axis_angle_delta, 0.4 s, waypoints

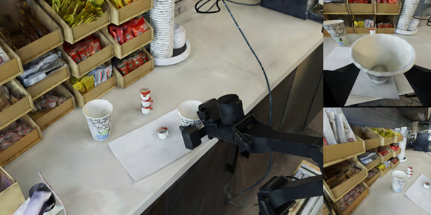R 324 -39 69, 90 -11 -42, -12 -99 0, 86. Camera -169 641 868, 50 -55 -66, -74 -67 0

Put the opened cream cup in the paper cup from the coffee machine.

position: -6.8 0.9 5.7; rotation: -0.12 0.90 0.42 2.0; gripper: 8.6
